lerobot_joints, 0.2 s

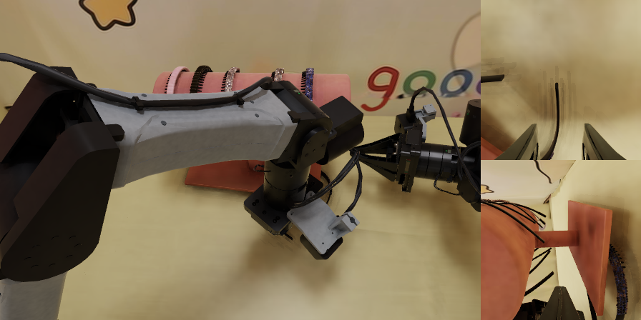R joints 2 110 38 43 -69 63, 351 -137 83, 27 94 -18, -6 -17 -98, 0. L joints -54 118 91 -62 -1 78, 235 -8 47, 2 -1 -100, -75 66 -2, 32. Camera -45 27 591, 59 5 -80, 6 -100 -3
{"right_j1.pos": 2.5, "right_j2.pos": 109.6, "right_j3.pos": 37.5, "right_j4.pos": 42.7, "right_j5.pos": -68.8, "right_j6.pos": 63.2, "right_grip.pos": 0, "left_j1.pos": -53.7, "left_j2.pos": 118.0, "left_j3.pos": 91.2, "left_j4.pos": -61.9, "left_j5.pos": -0.6, "left_j6.pos": 77.6, "left_grip.pos": 33}

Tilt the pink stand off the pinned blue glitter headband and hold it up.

{"right_j1.pos": 2.5, "right_j2.pos": 109.6, "right_j3.pos": 37.5, "right_j4.pos": 42.7, "right_j5.pos": -68.8, "right_j6.pos": 63.2, "right_grip.pos": 0, "left_j1.pos": -54.1, "left_j2.pos": 118.8, "left_j3.pos": 92.1, "left_j4.pos": -63.8, "left_j5.pos": -0.5, "left_j6.pos": 78.1, "left_grip.pos": 33}
